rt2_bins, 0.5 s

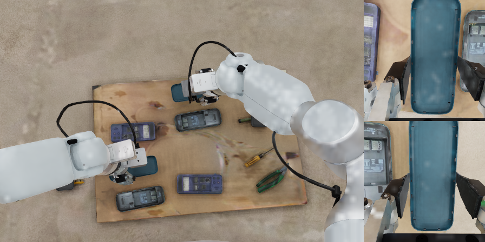R 592 -79 98, 21 29 -93, 97 9 25, 52. L 384 114 94, 3 -25 -97, -99 -11 0, 52. Camera 178 -3 1391, 24 -2 -97, -9 -100 0

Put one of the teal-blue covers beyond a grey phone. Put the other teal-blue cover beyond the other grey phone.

0 128 127 95 126 127 126 153 123 126 110 133 127 128 160
